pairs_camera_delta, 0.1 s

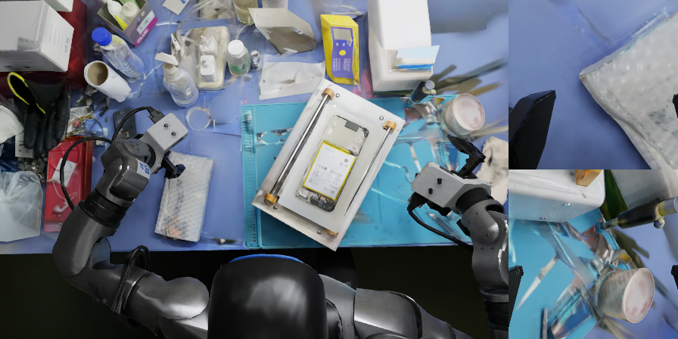R 311 -17 675, -17 -61 77, 41 -75 -51, 82. L -170 -28 792, 24 -6 97, 67 73 -13, 69. Camera 847, -8 -11 -99

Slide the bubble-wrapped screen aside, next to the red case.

R: rotation rx=+0.1 ry=+0.0 rz=+0.1 | L: position x=+19 y=+17 z=-6 rotation rx=-3.7 ry=+2.6 rz=+10.1 grip=+1
